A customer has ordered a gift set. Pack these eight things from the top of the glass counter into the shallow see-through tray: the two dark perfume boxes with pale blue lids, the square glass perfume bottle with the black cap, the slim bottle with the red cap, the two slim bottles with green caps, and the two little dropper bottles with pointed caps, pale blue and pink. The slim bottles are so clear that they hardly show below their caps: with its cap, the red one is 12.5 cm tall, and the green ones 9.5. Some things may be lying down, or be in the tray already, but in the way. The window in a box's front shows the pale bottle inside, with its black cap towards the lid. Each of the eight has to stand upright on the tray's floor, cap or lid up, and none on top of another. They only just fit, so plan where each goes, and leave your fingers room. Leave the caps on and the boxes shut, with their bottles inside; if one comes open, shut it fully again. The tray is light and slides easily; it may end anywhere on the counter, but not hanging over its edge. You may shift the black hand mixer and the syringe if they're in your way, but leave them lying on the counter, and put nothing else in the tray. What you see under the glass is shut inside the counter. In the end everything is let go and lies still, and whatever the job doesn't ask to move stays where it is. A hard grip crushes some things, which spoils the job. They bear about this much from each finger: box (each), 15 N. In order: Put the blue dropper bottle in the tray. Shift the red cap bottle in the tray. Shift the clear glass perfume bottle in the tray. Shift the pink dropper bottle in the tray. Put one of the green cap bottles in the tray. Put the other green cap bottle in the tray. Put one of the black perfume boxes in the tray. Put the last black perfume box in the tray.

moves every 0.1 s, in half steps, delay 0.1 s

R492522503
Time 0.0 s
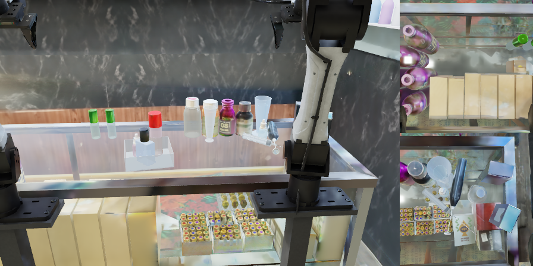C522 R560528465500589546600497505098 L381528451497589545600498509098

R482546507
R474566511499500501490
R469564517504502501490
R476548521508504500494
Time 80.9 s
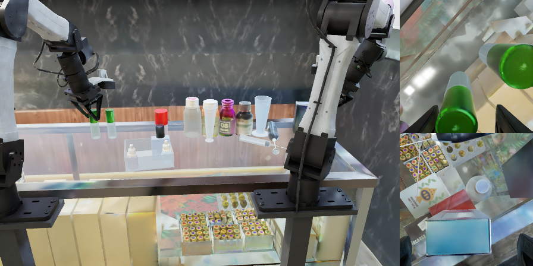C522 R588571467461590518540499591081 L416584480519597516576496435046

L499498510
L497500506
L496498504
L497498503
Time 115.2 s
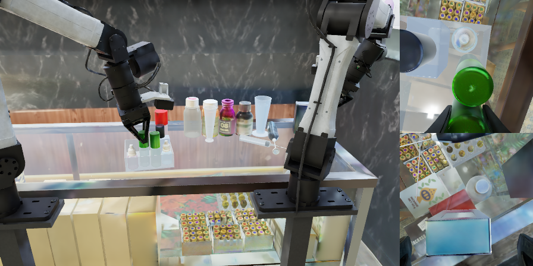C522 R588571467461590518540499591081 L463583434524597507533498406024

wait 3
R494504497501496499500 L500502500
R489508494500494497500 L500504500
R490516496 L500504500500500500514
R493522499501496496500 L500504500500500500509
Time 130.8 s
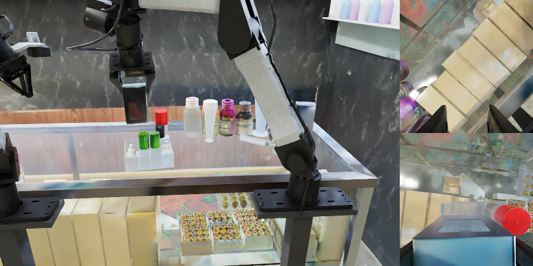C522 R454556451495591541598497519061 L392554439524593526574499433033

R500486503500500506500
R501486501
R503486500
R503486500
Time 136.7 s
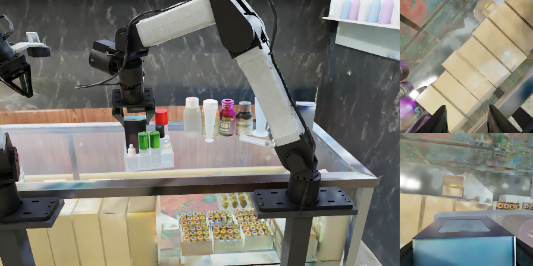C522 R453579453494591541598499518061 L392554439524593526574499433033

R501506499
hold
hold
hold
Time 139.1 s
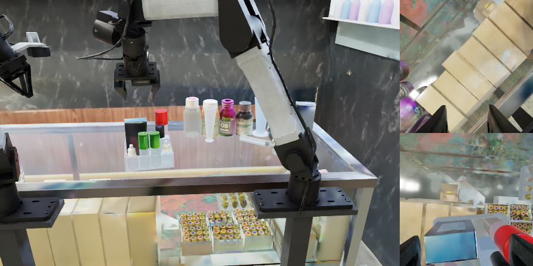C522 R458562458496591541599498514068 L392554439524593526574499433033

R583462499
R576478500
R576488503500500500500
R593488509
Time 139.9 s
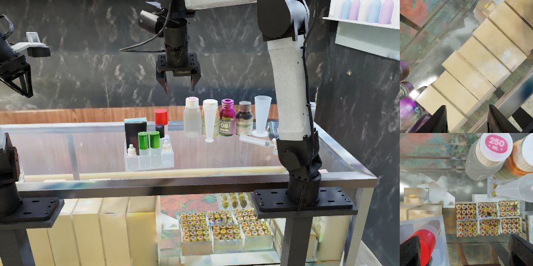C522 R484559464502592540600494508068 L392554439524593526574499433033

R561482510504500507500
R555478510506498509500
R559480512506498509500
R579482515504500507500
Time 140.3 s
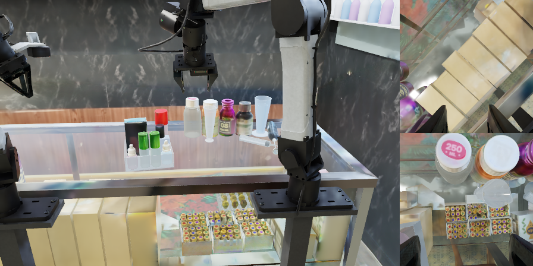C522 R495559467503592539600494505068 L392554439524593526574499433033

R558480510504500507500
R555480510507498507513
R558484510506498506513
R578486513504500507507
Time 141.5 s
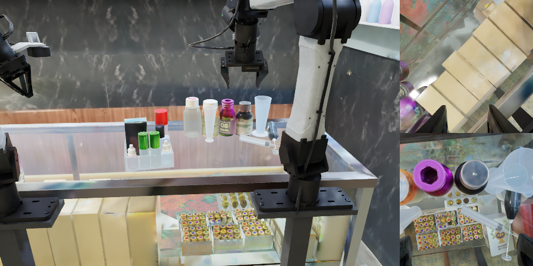C522 R529558476506592538600496495080 L392554439524593526574499433033

R552482507508498506500
R547480510508496506500
R549480513508494506500
R571478520510498504500
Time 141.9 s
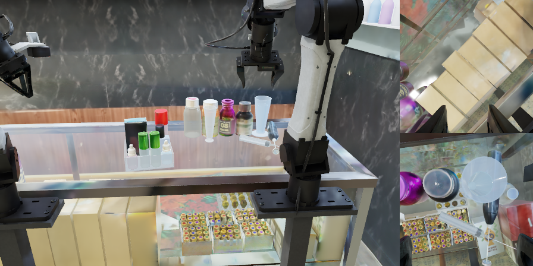C522 R540559479507592538600496492080 L392554439524593526574499433033

R552478516510498504500
R545478520510494504500
R547480524510494504500
R568482531510498504500
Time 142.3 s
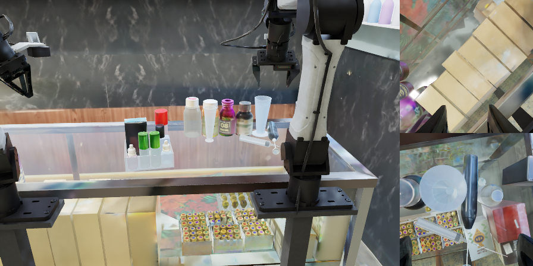C522 R552559480508593537599496489080 L392554439524593526574499433033

R547482530511496503500
R545480534511496503500
R549478536511494503500
R569478541511498503500
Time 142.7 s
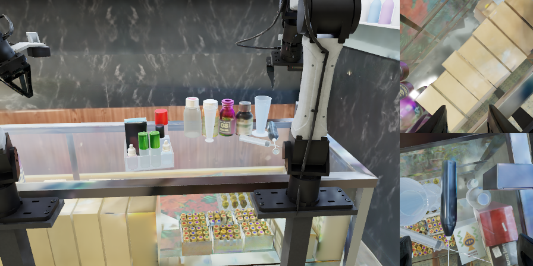C522 R563559483508593537599496487080 L392554439524593526574499433033

R549480533511498503500
R542490537511496503500
R542498543511494503500
R555504550513498501500
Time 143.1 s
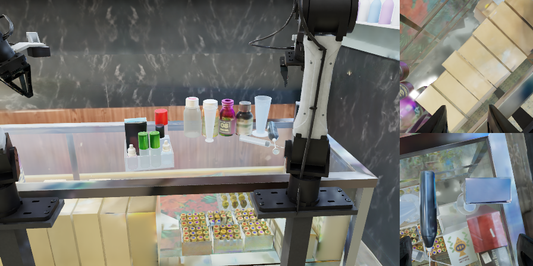C522 R573560486509593536599497484080 L392554439524593526574499433033

R546500544513498501500
R521504538514494500500
R505506537516494501500
R500512534514494500500
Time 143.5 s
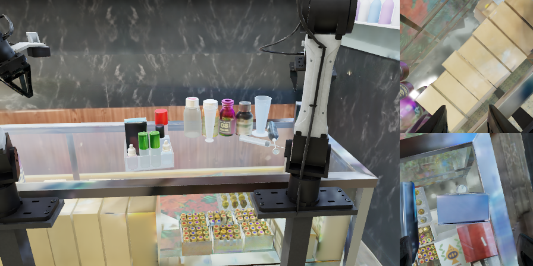C522 R581565490509593537598497483080 L392554439524593526574499433033

R498522527510496501500
R497526517506496503500
R497522514506496503500
R496518513506496503500
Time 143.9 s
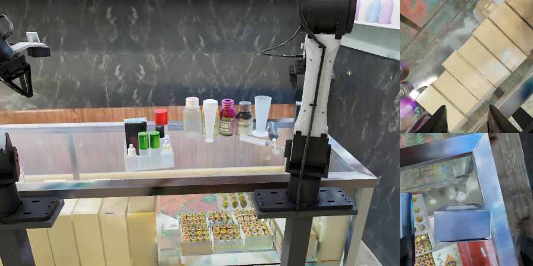C522 R582568493510592539599497484080 L392554439524593526575499433033

R496516513507498504500
R497518511506498503500
R497518511504498504500
R496512510504498504500
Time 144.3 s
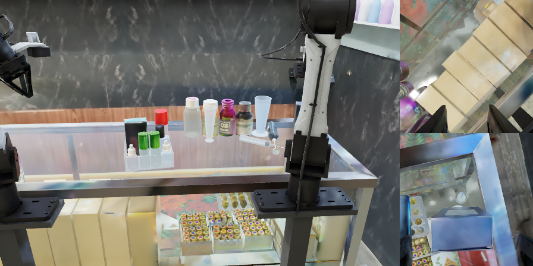C522 R582570495510591539599496484080 L392554439524593526575499433033

R496508507504498504500
R493502504506498503500
R494502503506498503500
R493502501504498504500
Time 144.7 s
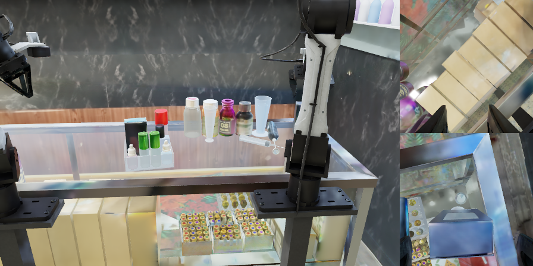C522 R582572495510591539599496484080 L392554439524593526575499433033

R494498503504498504500
R494496503506498503500
R496496501
R497494500
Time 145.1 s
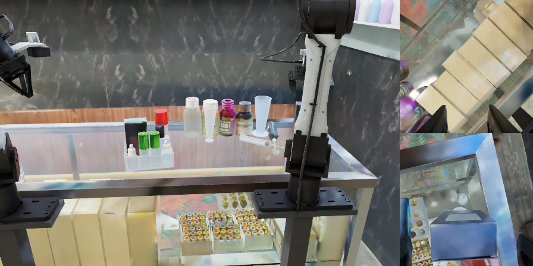C522 R582573495508591540599498484080 L392554439524593526575499433033

R499490501
R500486503
R501488501
R500488500
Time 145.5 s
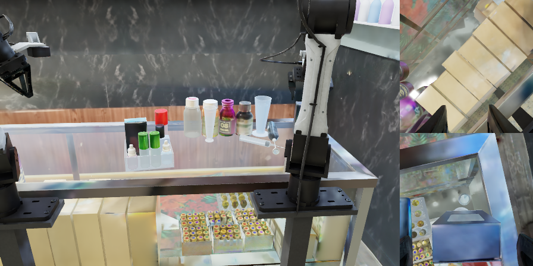C522 R581573496507591541599499485080 L392554439524593526575499433033

R500488500
R500492500
R500496500
hold
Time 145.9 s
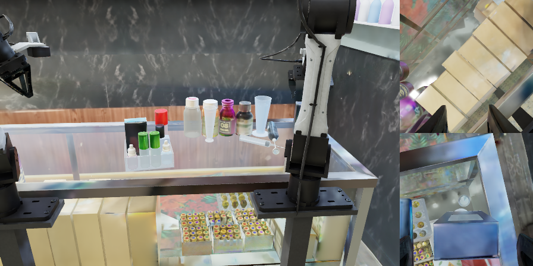C522 R581572496508591542599499485080 L392554439524593526575499433033

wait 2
R503510500
R506518497
R506528497
R504536499
R501528501
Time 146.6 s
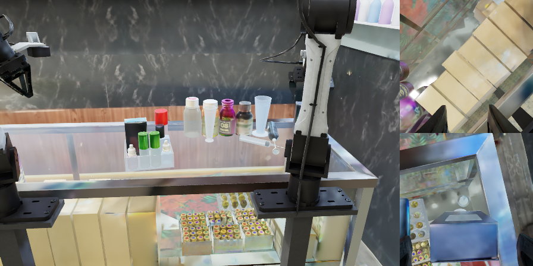C522 R582574495508591542599498485080 L392554439524593526575499433033

R501526504
R501528504
R500534500
R500530500
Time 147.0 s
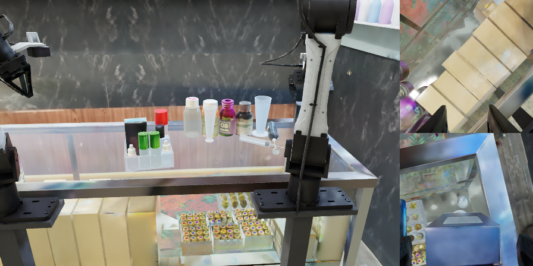C522 R582576495508590543599498485080 L392554439524593526575499433033

R500532500
R500532500
R500532500
R500532497
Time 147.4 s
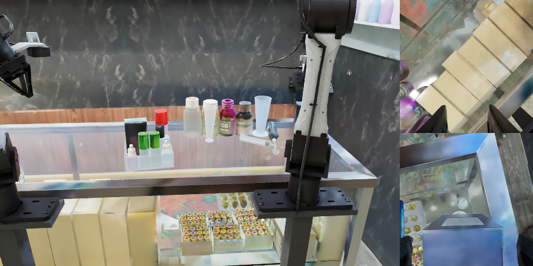C522 R582577495508590543599498485080 L392554439524593526575499433033

R500530497
R500530497494500503500
R500526497494500503500
R499524499494500503500
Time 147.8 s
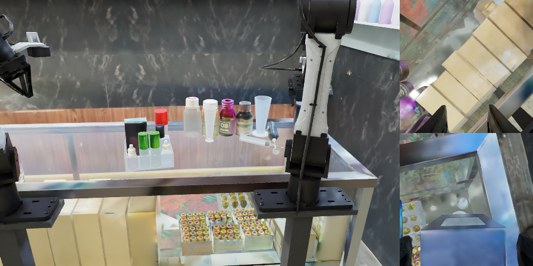C522 R582578495509590544599498485080 L392554439524593526575499433033

R499524499494500503500
R499524499494500503500
R499522499494500503500
R499520499
R500514497
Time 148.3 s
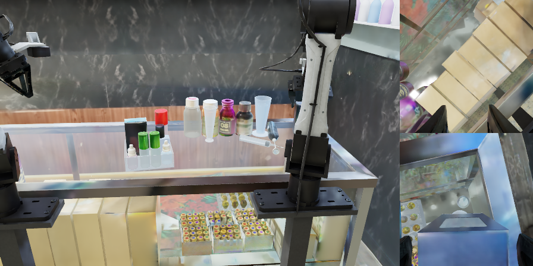C522 R582580495508590542599498485080 L392554439524593526575499433033

R500506497
hold
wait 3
R500500500500500500495
R500500500500500500495
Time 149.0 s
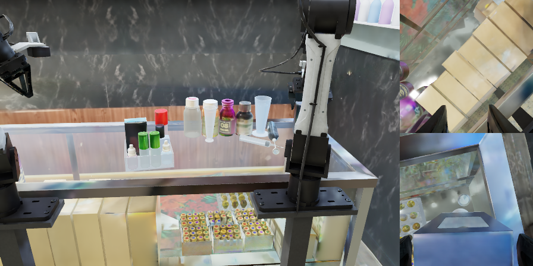C522 R582581495507591541599499485080 L392554439524593526575499433033

R500500500500500500494
R500500500500500500494
R500500500500500500494
R500500500500500500494
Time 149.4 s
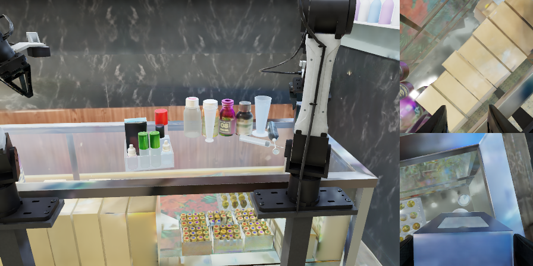C522 R582581495507591541599499485071 L392554439524593526575499433033

R500500500500500500494
R500500500500500500494
R500500500500500500494
R500500500500500500495
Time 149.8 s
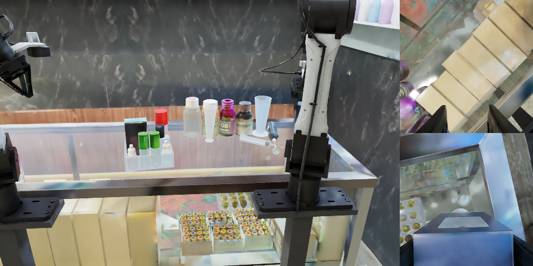C522 R582581495507591541599499485063 L392554439524593526575499433033

hold
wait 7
R500474500
R500448500
R490406490499498499500
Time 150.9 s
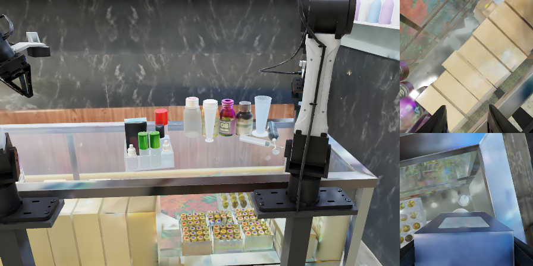C522 R582581495507591541599499485061 L392554439524593526575499433033

R480366483
R452356460499496496500
R425362433497494494500
R413386420496492493500
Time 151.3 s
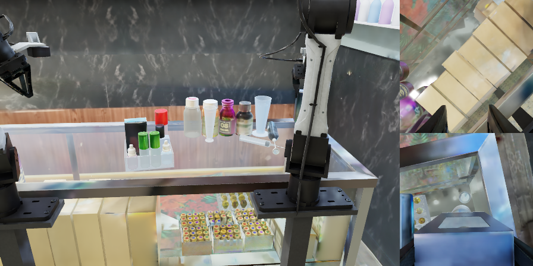C522 R579569493506591540599499486061 L392554439524593526575499433033

R418408420494494494500
R435424426494500494500
R438432432496502493500
R434432436499502493500
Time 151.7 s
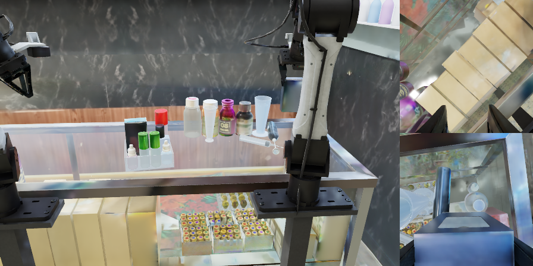C522 R565558484503593538600499493061 L392554439524593526575499433033

R431428439501500493500
R456438453501504493500
R458440457504504493500
R452440460507504493500
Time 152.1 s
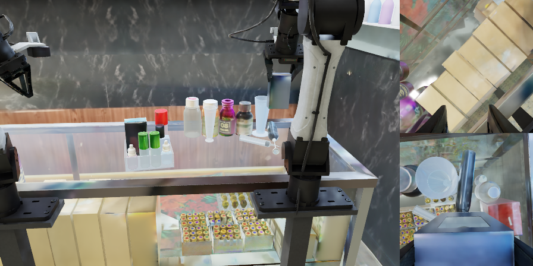C522 R554554477502594535600498497061 L392554439524593526575499433033

R435436454507502493500
R452440463509504494500
R456440464510506496500
R454444462510506496500
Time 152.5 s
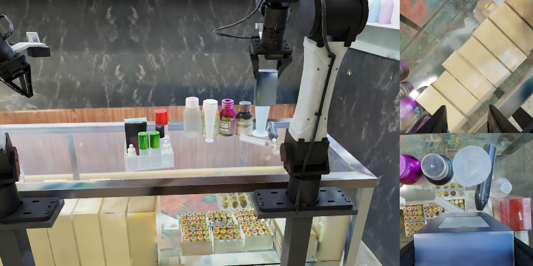C522 R543550473501594535600498501061 L392554439524593526575499433033

R438440457510504496500
R455442466511504497500
R461446466511508497500
R458450463511508497500
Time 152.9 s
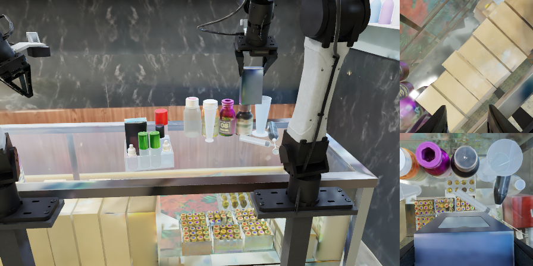C522 R532548469500594535600498505061 L392554439524593526575499433033

R441450457513504496500
R432450457513502499500
R437456459513506499500
R439460462511508497500
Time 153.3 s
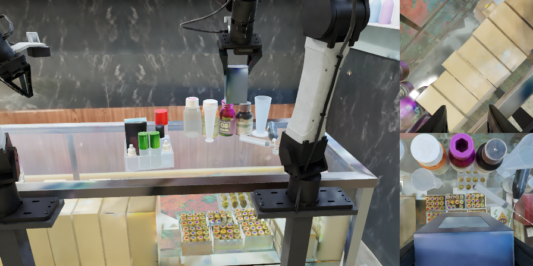C522 R520545463498593536600499509061 L392554439524593526575499433033

R466466474510510496500
R465468479510510496500
R461468477509508494500
R442462470510504496500
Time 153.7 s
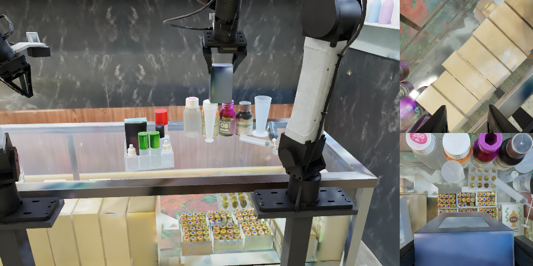C522 R510544458497593537600499510061 L392554439524593526575499433033

R461466477508504497500
R465468479508506497500
R462468476510506496500
R442464470510504496500
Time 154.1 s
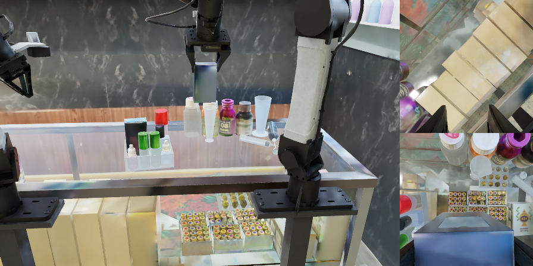C522 R499542454495593537599500512061 L392554439524593526575499433033

R459468476510504496500
R465470479510506496500
R462470476510506496500
R445468473510502496500
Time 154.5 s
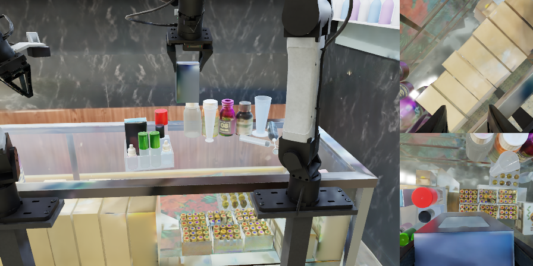C522 R488541450494593537599501515061 L392554439524593526575499433033

R461472477510502496500
R465474479510504496500
R466476477510504493500
R446474474510502496500
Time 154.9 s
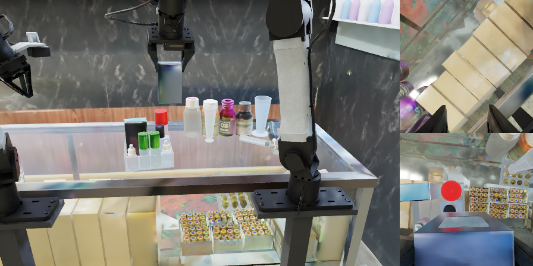C522 R477540446492593537598502518061 L392554439524593526575499433033

R465478479510502496500
R468490484510504496500
R468498487510504493500
R452502488511502494500
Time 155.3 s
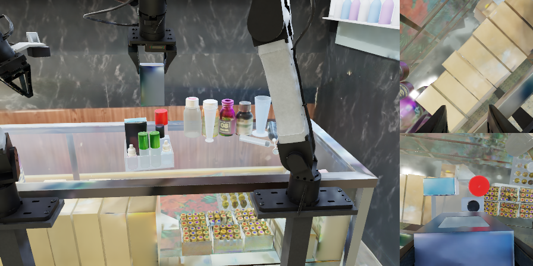C522 R467541442490593537598502520061 L392554439524593526575499433033

R460502489511500494500
R480508497510502496500
R494506508513506499500
R496508513513506499500
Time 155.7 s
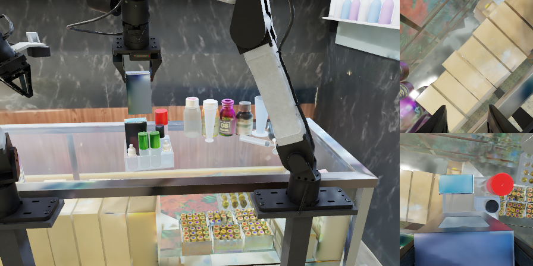C522 R459545440491593536598501522061 L392554439524593526575499433033

R494512514513506499500
R493508516513504501500
R493506516514504500500
R494504514513504499500
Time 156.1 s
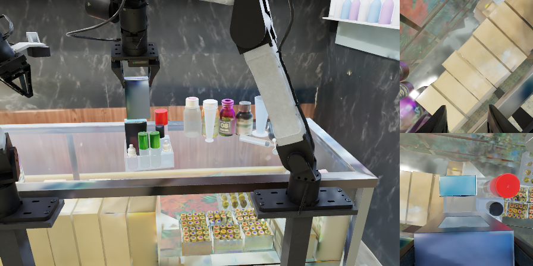C522 R458549440492593536598500522061 L392554439524593526575499433033

R493498513513504499500
R494502514513504499500
R496506513511504497500
R500502511511504497500
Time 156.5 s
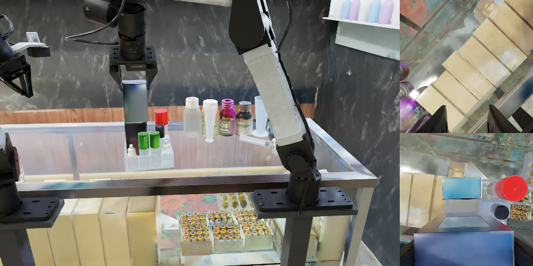C522 R456551441491593536598501521061 L392554439524593526575499433033

R501496510511504497500
R504494510511504497500
R506494509511504497500
R506494509511504497500
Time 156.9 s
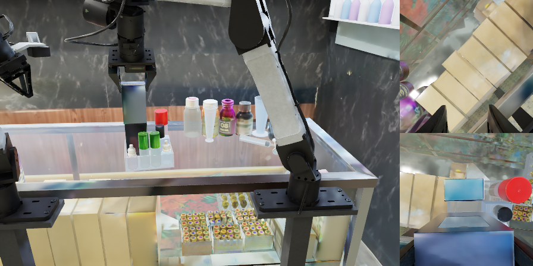C522 R456552441491593536598501522061 L392554439524593526575499433033

R507492507511504497500
R506490509511504497500
R504490504507502499500
R501492501
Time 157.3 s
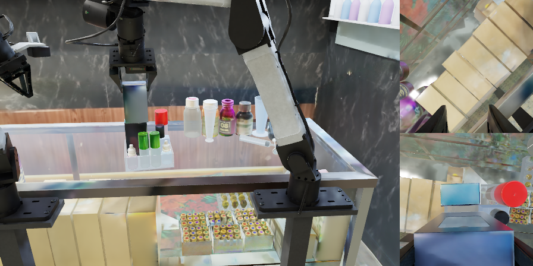C522 R456552443492592540598499520061 L392554439524593526575499433033

R501494499
R501494499
R501496499
R501496499
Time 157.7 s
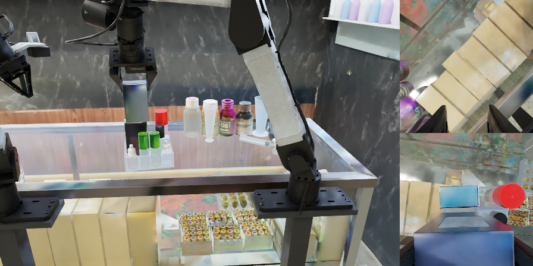C522 R456552443493591541598499520061 L392554439524593526575499433033

R501496499
R501496499
R501496499
R501496499
R500496497
R499496499
R499496499
R499496499
R499496499
R499496499
R499496499
R499496499
R499502496
R497508494
R499514490
R500514492
R503514494
R501508499
R501506499
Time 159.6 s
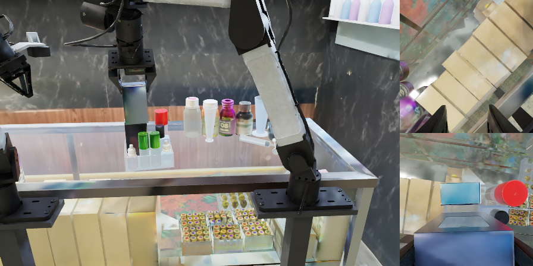C522 R456553442493591541598498521061 L392554439524593526575499433033

R501504499
R501506499
R503504497
R501506499
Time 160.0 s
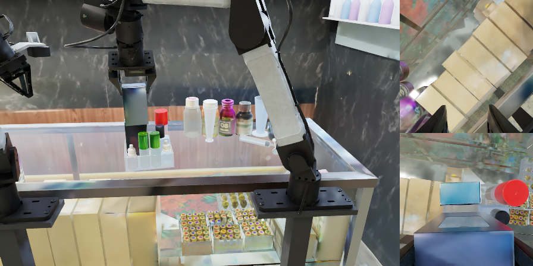C522 R456554442494591541598498520060 L392554439524593526575499433033

R497508500
R496508501501502504500
R496512501
R497514500
